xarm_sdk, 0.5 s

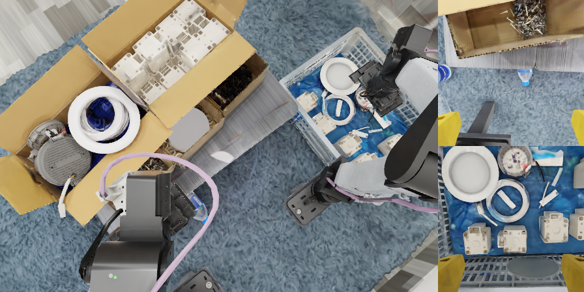R 123 -495 279, -1 -29 -96, -100 6 -1, 79. L 198 116 438, 26 4 -97, 4 -100 -3, 89. Camera 148 -3 996, 15 -11 -98, -61 -79 0
right.set_servo_cartesian([123.3, -494.8, 278.6, -179.6, -16.7, -93.8])
right.set_gripper_position(709)
left.set_servo_cartesian([198.4, 116.0, 437.6, -178.4, -15.0, 1.8])
left.set_gripper_position(803)

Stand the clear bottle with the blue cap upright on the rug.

right.set_servo_cartesian([123.4, -495.1, 278.7, -179.5, -16.8, -93.9])
right.set_gripper_position(717)
left.set_servo_cartesian([154.6, 21.3, 334.6, -184.9, -22.9, 11.6])
left.set_gripper_position(796)
